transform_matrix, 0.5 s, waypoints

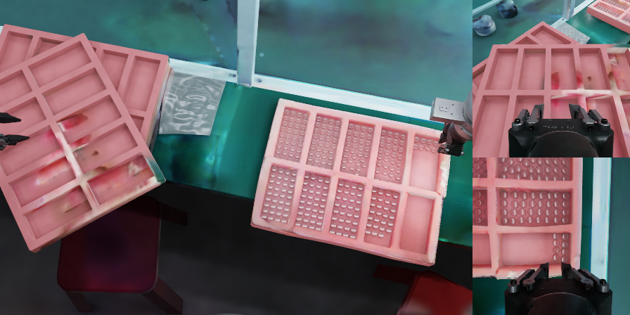R 605 -311 56, 9 -1 -100, 100 -1 9, 20. L 414 583 172, 41 -44 -80, -74 -67 0, 44. Camera 102 57 1249, 30 6 -95, 21 -98 0
right matrix: 0.007 0.996 0.086 0.605 1.000 -0.006 -0.009 -0.311 -0.008 0.086 -0.996 0.056; gripper: 0.020
left matrix: 0.532 -0.743 0.406 0.414 -0.595 -0.670 -0.445 0.583 0.603 -0.005 -0.798 0.172; gripper: 0.044

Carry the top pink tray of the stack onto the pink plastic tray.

right matrix: 0.005 0.994 0.109 0.598 0.996 -0.014 0.086 -0.321 0.087 0.108 -0.990 0.066; gripper: 0.019
left matrix: 0.553 -0.742 0.378 0.427 -0.605 -0.670 -0.430 0.600 0.573 0.009 -0.820 0.145; gripper: 0.043
